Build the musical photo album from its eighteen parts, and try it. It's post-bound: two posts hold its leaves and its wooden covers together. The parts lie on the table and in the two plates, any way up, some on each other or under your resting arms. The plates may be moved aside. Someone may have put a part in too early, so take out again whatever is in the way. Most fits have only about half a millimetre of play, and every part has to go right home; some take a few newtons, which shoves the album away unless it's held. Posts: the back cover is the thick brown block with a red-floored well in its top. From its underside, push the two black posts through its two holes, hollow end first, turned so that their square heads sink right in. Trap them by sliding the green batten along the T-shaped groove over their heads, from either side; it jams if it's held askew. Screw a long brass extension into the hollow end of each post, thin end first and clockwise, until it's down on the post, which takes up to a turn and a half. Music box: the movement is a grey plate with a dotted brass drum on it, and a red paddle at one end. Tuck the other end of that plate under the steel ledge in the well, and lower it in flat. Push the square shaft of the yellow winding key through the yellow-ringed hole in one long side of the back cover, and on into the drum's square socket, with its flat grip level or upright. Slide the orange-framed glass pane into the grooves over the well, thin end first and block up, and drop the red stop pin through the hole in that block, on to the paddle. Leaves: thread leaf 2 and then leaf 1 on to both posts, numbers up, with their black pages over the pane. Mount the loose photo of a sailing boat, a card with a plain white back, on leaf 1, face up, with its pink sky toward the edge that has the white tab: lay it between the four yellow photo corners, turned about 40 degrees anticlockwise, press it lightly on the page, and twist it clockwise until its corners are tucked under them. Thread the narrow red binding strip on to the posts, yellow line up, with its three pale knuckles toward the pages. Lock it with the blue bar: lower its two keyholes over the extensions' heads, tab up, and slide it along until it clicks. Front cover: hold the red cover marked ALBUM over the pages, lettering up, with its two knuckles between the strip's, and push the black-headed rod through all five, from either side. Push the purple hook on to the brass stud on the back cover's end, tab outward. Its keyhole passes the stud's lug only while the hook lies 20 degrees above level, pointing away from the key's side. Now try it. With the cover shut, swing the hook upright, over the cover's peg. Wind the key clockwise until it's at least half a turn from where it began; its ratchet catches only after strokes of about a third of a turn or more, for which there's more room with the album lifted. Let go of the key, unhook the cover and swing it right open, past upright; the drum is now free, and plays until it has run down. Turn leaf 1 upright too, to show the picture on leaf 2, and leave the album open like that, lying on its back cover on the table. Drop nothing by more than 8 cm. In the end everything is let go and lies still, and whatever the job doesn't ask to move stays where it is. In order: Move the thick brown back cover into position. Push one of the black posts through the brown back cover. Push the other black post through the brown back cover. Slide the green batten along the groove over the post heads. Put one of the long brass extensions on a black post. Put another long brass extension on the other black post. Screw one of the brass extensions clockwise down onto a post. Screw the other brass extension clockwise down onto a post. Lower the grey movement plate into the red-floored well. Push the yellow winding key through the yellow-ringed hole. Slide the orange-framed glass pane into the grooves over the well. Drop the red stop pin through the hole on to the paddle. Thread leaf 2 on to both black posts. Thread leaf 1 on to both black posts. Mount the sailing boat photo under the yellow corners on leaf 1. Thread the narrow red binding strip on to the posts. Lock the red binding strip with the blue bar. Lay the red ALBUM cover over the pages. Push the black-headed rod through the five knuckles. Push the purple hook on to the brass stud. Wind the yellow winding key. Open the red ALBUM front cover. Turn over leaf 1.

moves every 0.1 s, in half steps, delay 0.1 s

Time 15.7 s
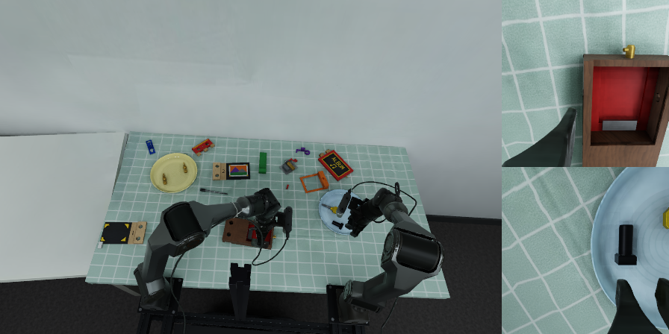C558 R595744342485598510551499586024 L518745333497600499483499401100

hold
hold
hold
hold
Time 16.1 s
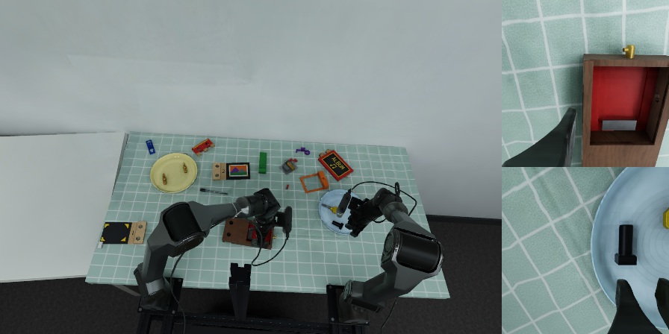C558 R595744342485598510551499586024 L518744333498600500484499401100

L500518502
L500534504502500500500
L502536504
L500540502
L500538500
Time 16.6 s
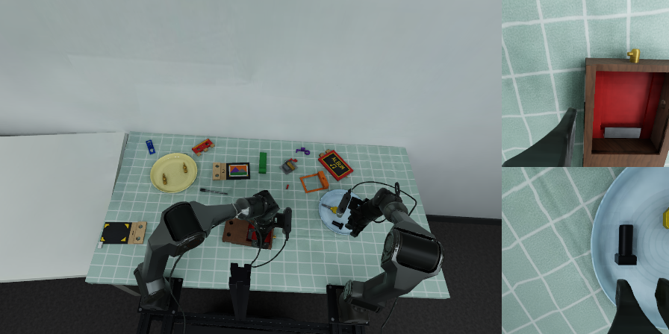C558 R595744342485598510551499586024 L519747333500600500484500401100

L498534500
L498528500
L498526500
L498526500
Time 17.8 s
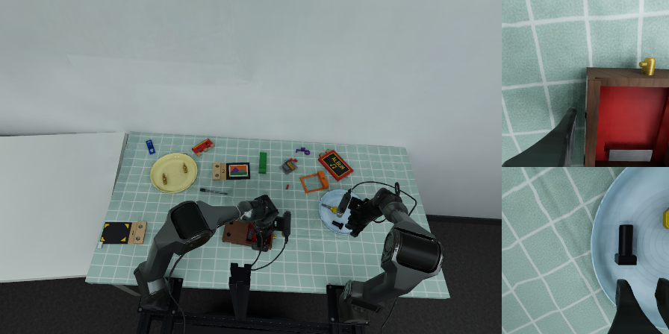C558 R595744342485598510551499586024 L519754333500600501484501401100

L496512500
L496510500
L496508500
L498506500
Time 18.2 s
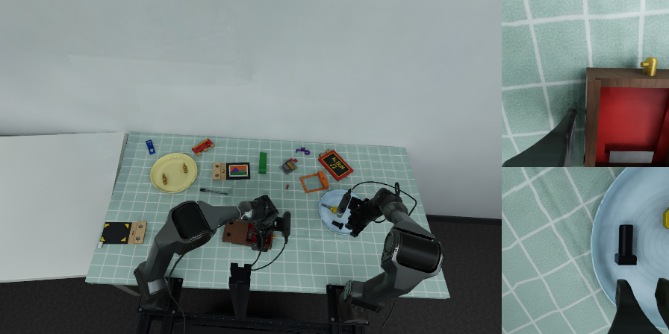C558 R595744342485598510551499586024 L519755333499600501484500401100

L498506500
L498506500
L498506500
L498506500
L498506500
L498504500
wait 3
L500500500502500498474
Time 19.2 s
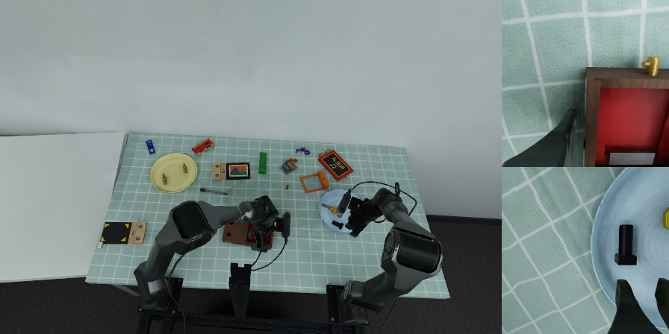C558 R595744342485598510551499586024 L519755333499600500484500401100

L500500500502500498474
L500500500500500500486
L500500500500500500489
L500500500500500500489
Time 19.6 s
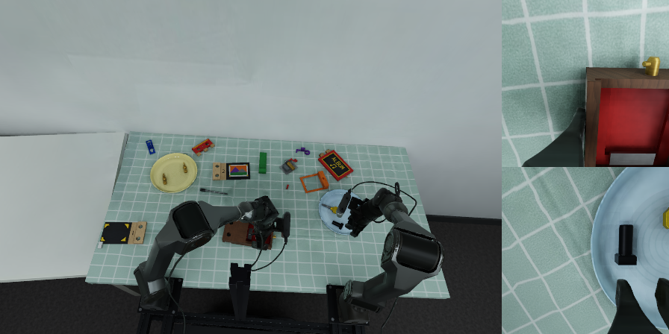C558 R595744342485598510551499586024 L519756333499600501484500401086

L500500500500500500489
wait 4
R496516500 L498476500
R492534500 L498454498
R490542501 L504432504503494492490
R490540501 L513414509507488484490
R492532502 L523418519512480471490
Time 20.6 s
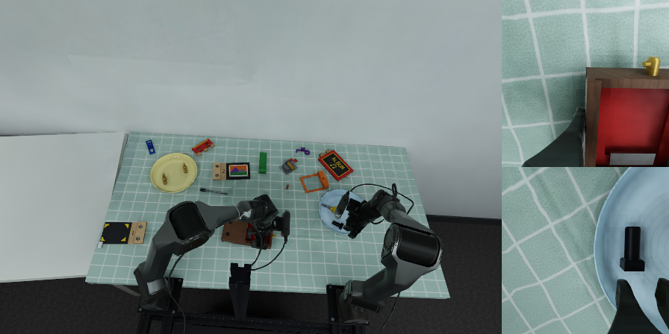C558 R594749342485598509551500586024 L518751333499600501485501401086

R492526502 L526430524516474465490
R494520500 L526440526518470461490
R496516500 L526444528517468457490
R496512498 L524442529515470455490
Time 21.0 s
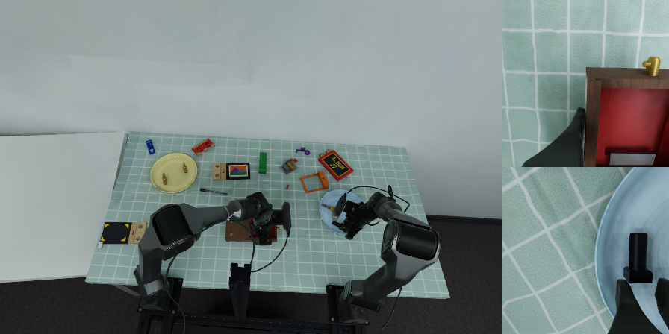C558 R594752342485598509551500586024 L522742335515598509499510400086

R496510498 L524438529515470455490
R496508498 L522434529513472453490
R498506498 L520432527513472453490
R498506498 L518428527513472451490
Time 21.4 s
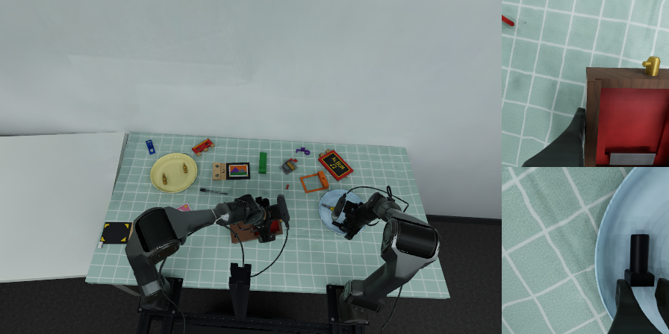C558 R594753342485598509551500586024 L525736338533592520517515403086

R498504498 L516426525511472449490
R498504498 L513424523511472449490
R498504498 L511420523511474447490
R498504498 L507418520509476445490
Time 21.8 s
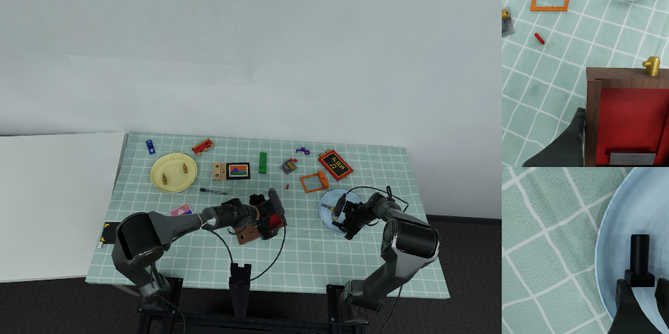C558 R594753342485598509551500586024 L526727340551580531537513408086

R498504498 L505414518509478445490
R498504498 L501412516507478445490
L499410514506478443490
L493410512504478442490
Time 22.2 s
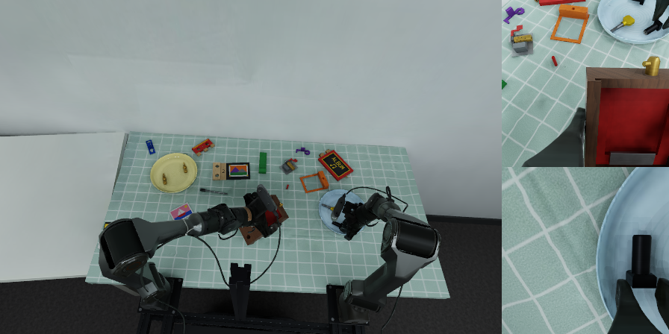C558 R593754342485598510551499586024 L526719341563567538547506412086

L491408511504480440490
L486406505504482440490
L482404501504486440490
L478404499504488440490
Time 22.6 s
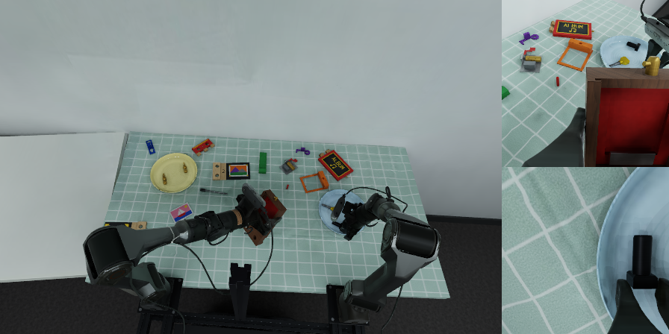C558 R593754342485598510551499586024 L524710341574549546556492417086

L474404498502488438490
L469404490504490440490
L465404486504492440490
L459406485502492438490
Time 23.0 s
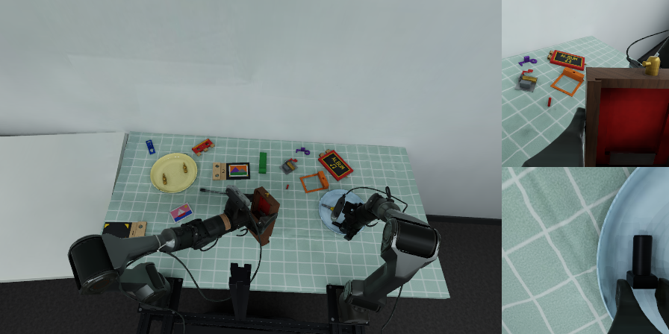C558 R593754342485598510551499586024 L520701339582528550556476421086

L455408483500494436490
L451410481502496438490
L453418481502496444490
L459426485503498454490
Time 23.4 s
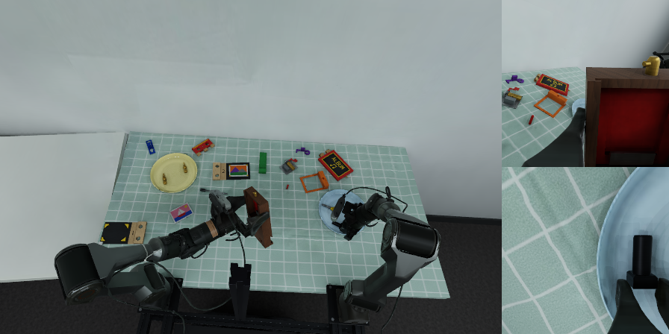C558 R593754342485598510551499586024 L513692335586506551549460423086

L465436488503498460490
L467442490504498464490
L471448492504498470490
L478452495504498476490
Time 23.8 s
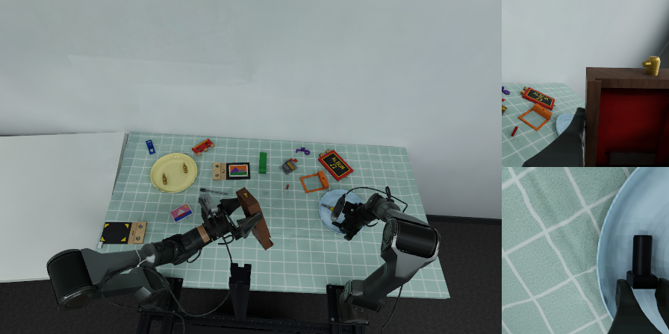C558 R593754342485598510551499586024 L509687332586494551542452423086

L480456497505498478490
L478456497505498478490
L478458497505498478490
L480458497505498478490
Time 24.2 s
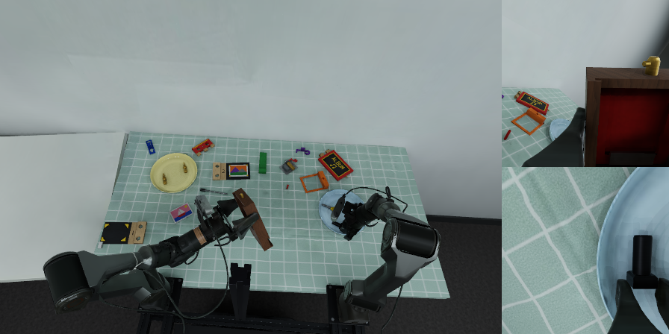C558 R593754342485598510551499586024 L507686331585489551539449424086

L482460497505498480490
L484460497505498482490
L484462499505498482490
L486464501505498484490
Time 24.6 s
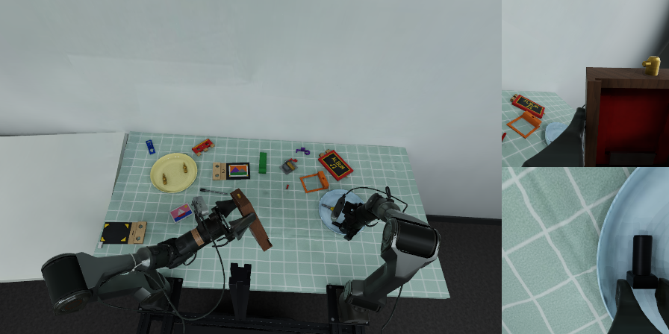C558 R593754342485598510551499586024 L506685330585486551537447424086

L486464501505498484490
L488466501505498486490
L488466501505498488490
L490466501507498488490
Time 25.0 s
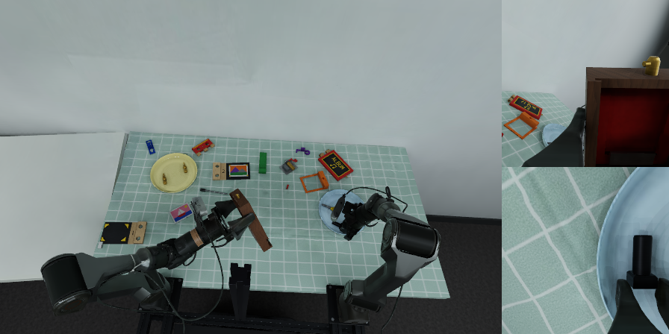C558 R593754342485598510551499586024 L505684330585484551536446424086

L490468503507496488490
L492470502505496488490
L492470502505496490490
L492472502505498490490
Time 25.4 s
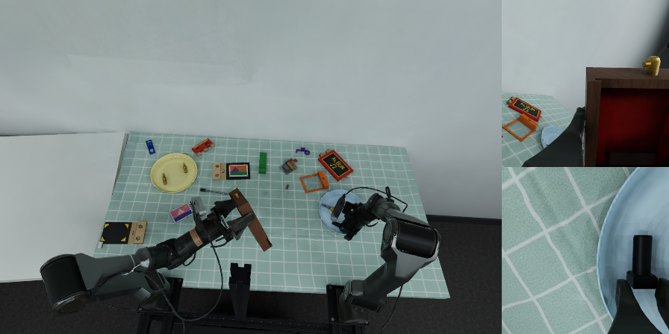C558 R593754342485598510551499586024 L505683330584483551535446424086

L492472502505498490490
L492472502505498490490
L492472502505498490490
L492472502505498490490
L492472502505498490490
L492472502505498490490
L492472502505498490490
L494474500505498492490
